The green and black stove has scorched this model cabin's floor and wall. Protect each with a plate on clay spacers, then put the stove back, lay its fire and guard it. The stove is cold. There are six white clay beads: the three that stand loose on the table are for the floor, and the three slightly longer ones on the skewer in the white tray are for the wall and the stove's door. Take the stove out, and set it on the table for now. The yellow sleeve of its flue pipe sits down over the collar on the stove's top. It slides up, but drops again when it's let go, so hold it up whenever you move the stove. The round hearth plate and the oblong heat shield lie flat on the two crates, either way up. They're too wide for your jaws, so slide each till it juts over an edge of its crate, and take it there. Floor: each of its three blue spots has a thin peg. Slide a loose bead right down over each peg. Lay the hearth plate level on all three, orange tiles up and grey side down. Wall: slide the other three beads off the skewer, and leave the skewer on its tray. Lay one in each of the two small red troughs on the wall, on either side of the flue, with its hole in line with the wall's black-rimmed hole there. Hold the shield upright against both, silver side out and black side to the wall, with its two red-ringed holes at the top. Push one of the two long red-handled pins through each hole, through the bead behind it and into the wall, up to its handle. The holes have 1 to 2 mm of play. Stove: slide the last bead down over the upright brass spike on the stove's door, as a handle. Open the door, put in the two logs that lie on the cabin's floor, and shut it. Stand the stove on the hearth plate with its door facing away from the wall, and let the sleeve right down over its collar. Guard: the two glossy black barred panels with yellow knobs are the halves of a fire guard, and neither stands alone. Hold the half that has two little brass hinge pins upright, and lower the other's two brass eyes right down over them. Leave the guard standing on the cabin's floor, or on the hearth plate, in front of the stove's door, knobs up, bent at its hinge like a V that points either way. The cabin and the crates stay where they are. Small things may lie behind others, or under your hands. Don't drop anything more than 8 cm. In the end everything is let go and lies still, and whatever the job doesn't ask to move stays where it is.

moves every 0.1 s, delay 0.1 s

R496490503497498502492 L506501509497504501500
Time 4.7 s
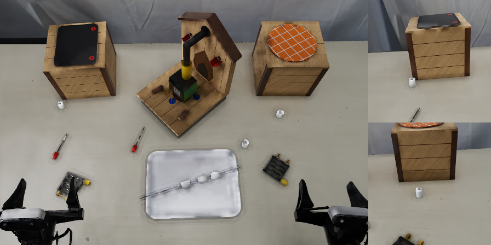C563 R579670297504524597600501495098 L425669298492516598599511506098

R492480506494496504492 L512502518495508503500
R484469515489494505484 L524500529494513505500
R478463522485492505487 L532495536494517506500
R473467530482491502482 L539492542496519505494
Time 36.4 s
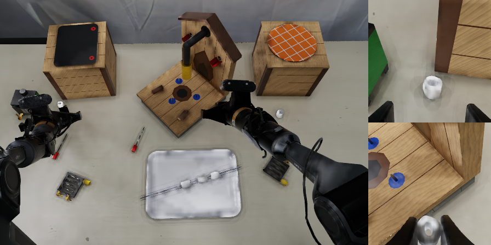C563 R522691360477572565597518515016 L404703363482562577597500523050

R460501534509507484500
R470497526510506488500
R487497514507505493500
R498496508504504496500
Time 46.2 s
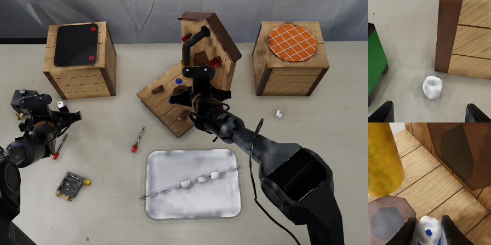C563 R509693374492567574600501510016 L404703363482562577597500523050

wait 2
R500503499
R500506499
R500508499
R500510499
R500513499
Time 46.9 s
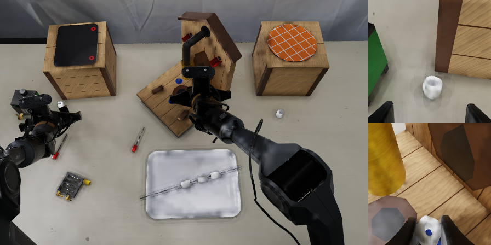C563 R509693374492567574600501509016 L404703363482562577597500523050

R501515499
R501518499
R499520498
R498521499
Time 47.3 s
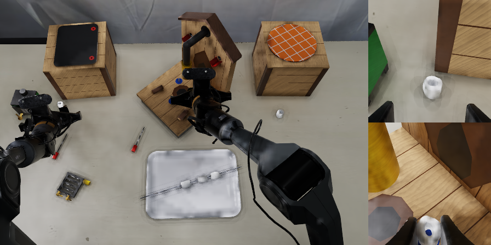C563 R510695374494567574600500508016 L404703363482562577597500523050

R498522499
R498517498
R499513498
R500511498
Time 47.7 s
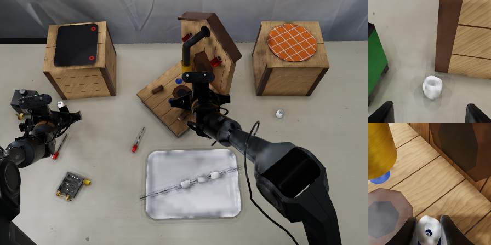C563 R510698374493566574600500509016 L404703363482562577597500523050

R499510498
R499510499
R499509499
R500509498
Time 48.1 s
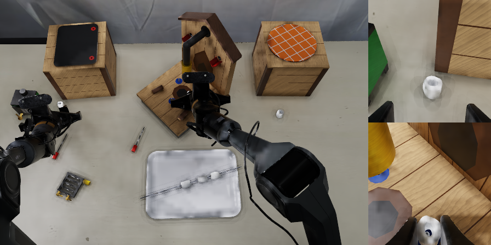C563 R510699374493566574600500508016 L404703363482562577597500523050

R499509498
R499509499
R499508499
R499508499
R499509499
R499508499
R499508498
R500504499 L499506507
R500500500500500500500 L498512515
R500500500500500500515 L497516521
R500501500500500500515 L496516524
R499501500500500500509 L496511520
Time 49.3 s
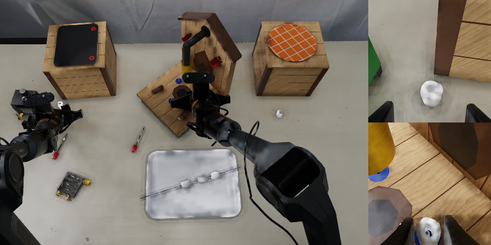C563 R510699374493567574600500509029 L403709368483563576597500523050

L497507516
L498504512
L498503510
R500493494 L499501507
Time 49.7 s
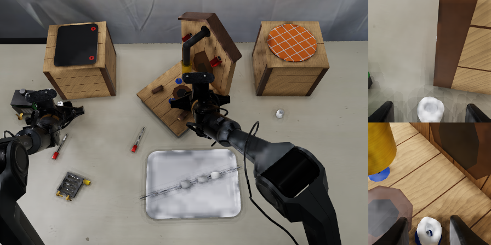C563 R510699374493567574600500509030 L402712372483563576597500523050

R500485488 L499499504
R510482482498500501500 L500498503
R521484479495500501500 L500497503
R539498481491500502508 L500497503502500500495
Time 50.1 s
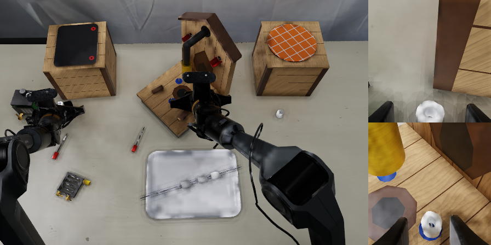C563 R511692369493567574600502509030 L402712372483563576597500523050

R552509484489500503508 L499497502502500500495
R559516486490499504509 L499497502502500500492
R559518486492498505505 L499497502502501500492
R557516486496498506508 L499497502502500500492
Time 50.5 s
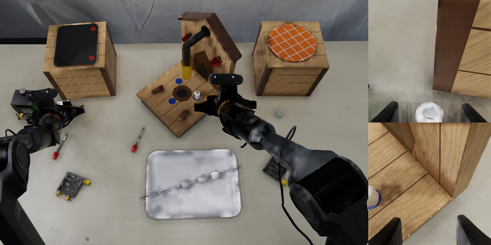C563 R531696364492575565600505507041 L402712373483563576597499523040

R556513486499498506506 L499498502501500500492
R555511487503499504505 L498498501501500501492
R555509489505500502500 L499498501501500501492
R549508491506501501500 L499498501501500501492
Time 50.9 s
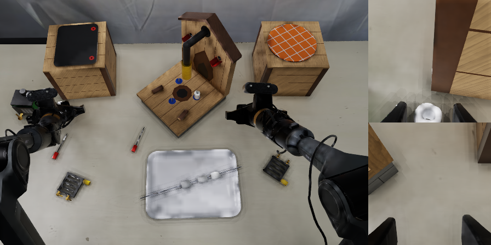C563 R551700359489576564599509507048 L402712373483563576598500522028

R534504494507501499500 L499498501501500500492
R536504495508502497500 L499498501501500500492
R541504495508504495500 L499498501501500500492
R546504493509505494500 L499498501501500500492
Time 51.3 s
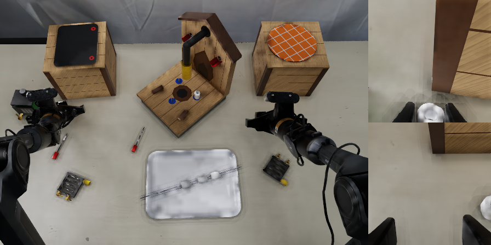C563 R564702357491572569600507505048 L402712373483563576597500522019

R538503494507504493500 L500488501501500500495
R529501496506503494500 L501479500501501501495
R517499499504502496500 L509466499499504503506
R509498500503501498500 L517456499498507505500
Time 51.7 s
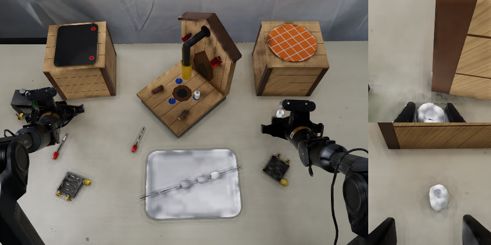C563 R573704355498569572600501502048 L403708372483563576598500521019

R504498501 L530453498495513507500
R503498501 L538454496494516508500
R503498501 L544460495493518507500
R503498500 L546464494493520506500
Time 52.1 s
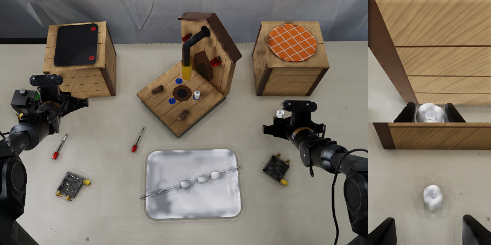C563 R574704355498569572600500502048 L414694372491567574599509504019

R503498500 L548469494493520503500
R503499501 L549472495494522502500
R503499501 L550476497495522501500
R503499501 L551478499496522500500
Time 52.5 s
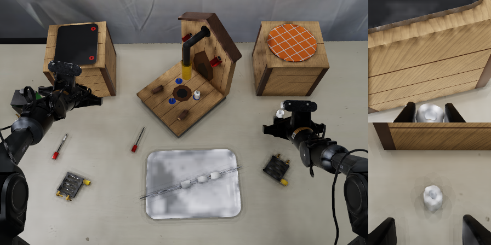C563 R574703355498569572600500502048 L430686371506573568597512479019

R503499501 L551481500496522499500
R503499501 L551482501497523498500
R503499501 L552487504498523497500
R503500500 L552493505498523497500
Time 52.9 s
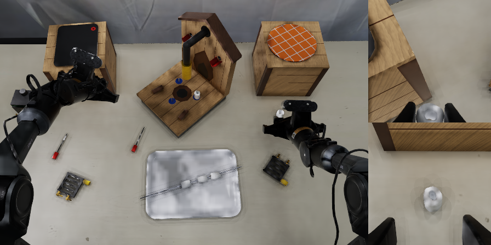C563 R574703355499568573600500502048 L447680373523574563589510455019

R502500499 L553498507498523496500
L553500508498523495500
L553503510499522494500
L553506511500522494500
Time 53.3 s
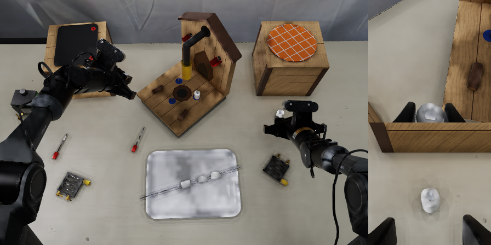C563 R574703355499568573600500502048 L464680377542573553575505434019

L554510513501522493500
L554514515502522492500
L553518515503521491500
L551521515503519490500
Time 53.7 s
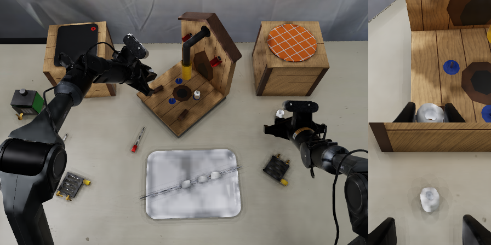C563 R574703355499568573600500501048 L481685383559568543558502418019

L540518511503515492500
L530514507502511493500
L517506502501506496500
L508500500501503497500
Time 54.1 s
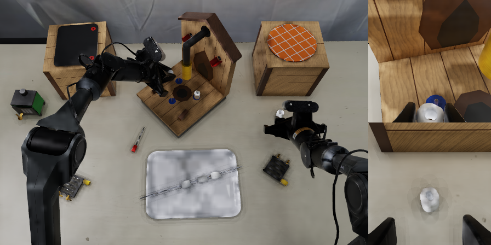C563 R574703355499568573600500501048 L492692387569563537547501412019

L504496498
L502496498
L502497498
L501497498
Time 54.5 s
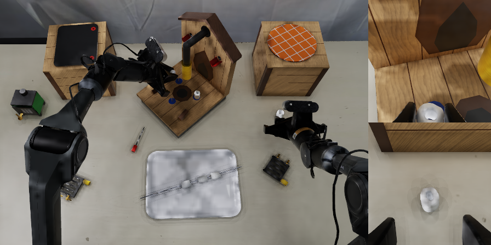C563 R574703355499568573600500501048 L492692387569562537546501411019

L501497498
L501497498
L501497498
L501497498
L501497498
L501497498
L501498499
hold
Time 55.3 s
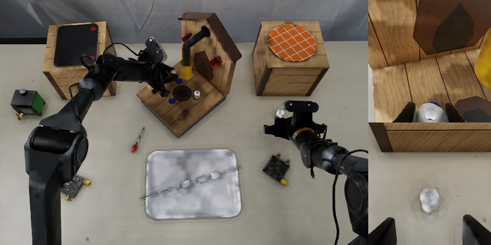C563 R574703355499568573600500501048 L493691387570562536546500411019

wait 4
L504500501
L508501503
L511502505
L513505505
L509506502
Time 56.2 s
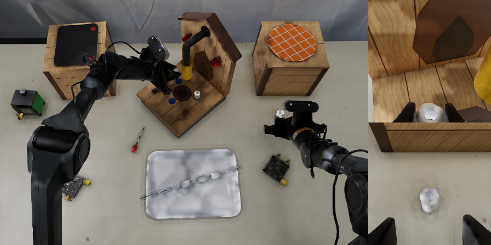C563 R574703355499568573600500501048 L496690388571560537546500411019

L504506501
L500505501
L499505501
L499505501
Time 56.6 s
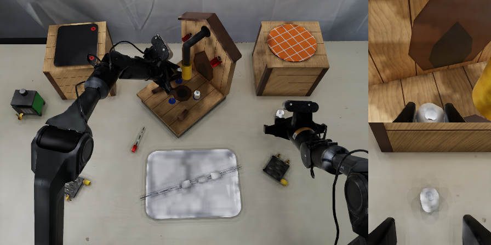C563 R574703355499568573600500501048 L497691388571560536545500411019

L499505501
L499505501
L499505500
L499505500
L499505500
L499505500
L499505500
L499505500
L499508501
L499510501
L500511500
L500511500
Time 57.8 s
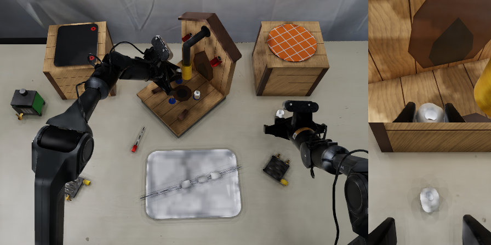C563 R574703355499568573600500501048 L497692388571561536545499411019

L500512500
L500512500
L500513500
L500514501
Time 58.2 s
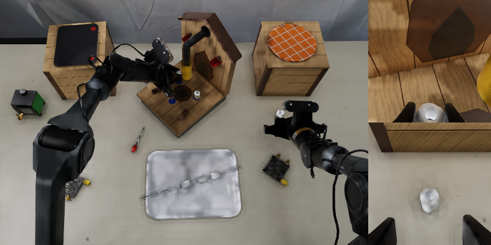C563 R574703355499568573600500501048 L497695388571561535545500411019

L500516501
L500517501
L500513500
L500508500
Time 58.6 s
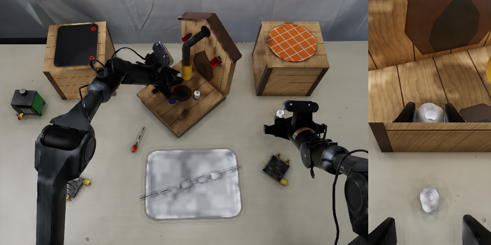C563 R574703355499568573600500501048 L497699388571561535545500411019

L500505500
L500503500
L500503500
L500503500
L500503500
L500504500
L500503500
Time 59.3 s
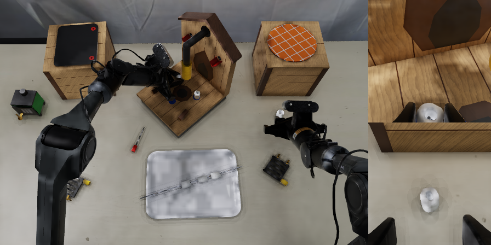C563 R574703355499568573600500501048 L497699388571561535545500411019

L500502500
L500502500
L500502500
L500502500
L500502500
L500502500
L500502500
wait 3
R500506508
R500513515 L500500500
R500518522 L500500500500500500514
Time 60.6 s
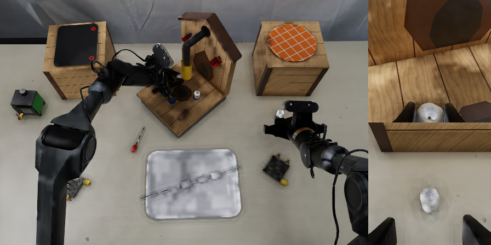C563 R574705356499568573600500501048 L497699388571561536545500411019

R500519527 L500500500500500500513
R500515524 L500500500500500500508
R500512519
R500509514 L500497500
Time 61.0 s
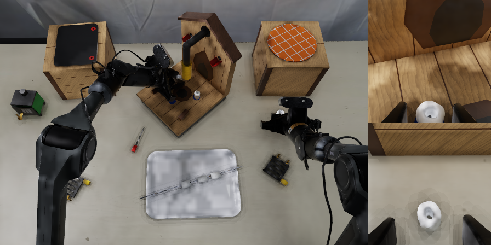C563 R574710362499568573600500501048 L497700388570561536545500411031

R500507512 L500497500
R500504509 L495490497
R500502507 L489482494
R500501505 L487477485498498503500
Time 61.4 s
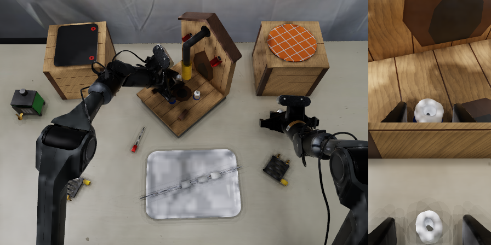C563 R574712364499568573600500501048 L496700387570562535545499411031

R500501505 L487473477497497507500
R500501505501500500495 L491481468495493511500
R500501505501500500495 L495490464494491515500
R500500505501500500492 L497496459495489516500
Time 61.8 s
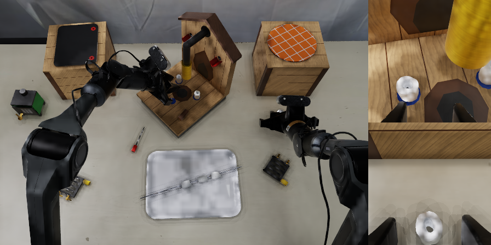C563 R574712364499568573600500501045 L493695377561571535551498414031

R500500504501500500492 L495496457498487517500
R500501504501500500492 L489490458503486516506
R500501504501500500492 L485485459508485515506
R500501504501500500492 L484476460515487510505
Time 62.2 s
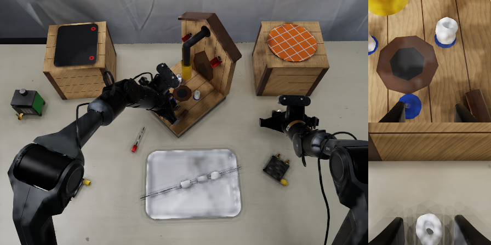C563 R574712365499567574600500501033 L491695361541582540562507422036

R500502503500500500492 L485470460520489505500
R500502503500500500492 L493466462522495497500
R500502503500500500492 L501464463522500491500
R500502503500500500492 L509465461519507487500
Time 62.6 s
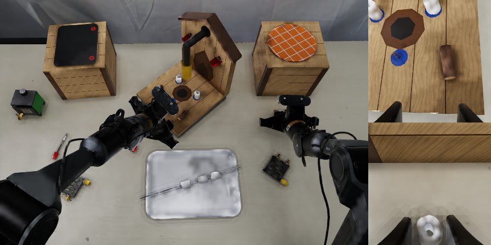C563 R574712365499567574600500501022 L488688346535573558567524430038

R500502502500500500492 L514467459515511484500
R498492502500500500492 L517472460511513484500
R498492502500500500492 L515480469506512487500
R496483501499499501495 L517483464502515487500
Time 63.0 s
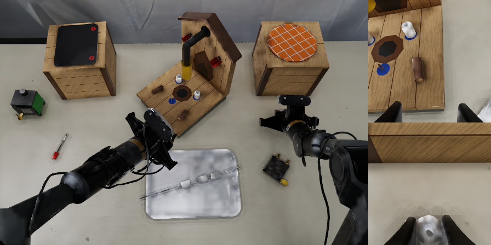C563 R574711365499567574600500501017 L492681333551559562563523426038

R479477497498496502506 L516487457499516488500
R463472493497494504500 L516489449496518487500
R447474491496491504500 L514493445493520489500
R438478490495489504500 L511496445490520490500
